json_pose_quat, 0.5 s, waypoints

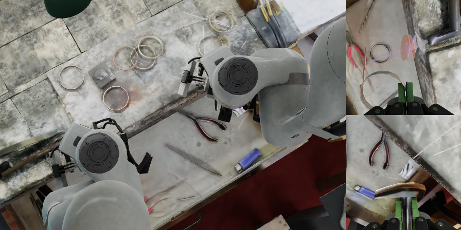R 387 -148 19, 11 -12 -99, 71 -69 16, 14. L 398 169 29, 15 0 -99, 97 -18 15, 4. Camera 157 136 1275, 20 -11 -97, -49 -87 0
{"right": {"position": [0.387, -0.148, 0.019], "rotation": [0.078, 0.919, 0.387, 0.029], "gripper": 0.014}, "left": {"position": [0.398, 0.169, 0.029], "rotation": [0.049, 0.767, 0.637, 0.059], "gripper": 0.004}}

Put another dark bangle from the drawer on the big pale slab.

{"right": {"position": [0.446, -0.141, 0.069], "rotation": [0.040, 0.959, 0.280, 0.031], "gripper": 0.000}, "left": {"position": [0.471, 0.163, 0.049], "rotation": [0.049, 0.764, 0.641, 0.054], "gripper": 0.000}}
